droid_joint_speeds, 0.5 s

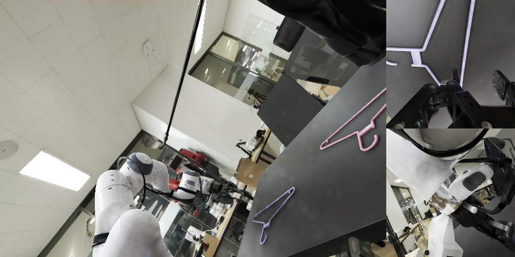R joints 31 43 9 -87 -27 111 141, 542 338 133, -1 -40 -92, 100 1 -1, 49. Camera -58 -566 339, 68 71 18, 46 -22 -86

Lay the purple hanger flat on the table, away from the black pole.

[0.00, 0.00, 0.00, 0.01, 0.00, 0.00, 0.00, 0.45]
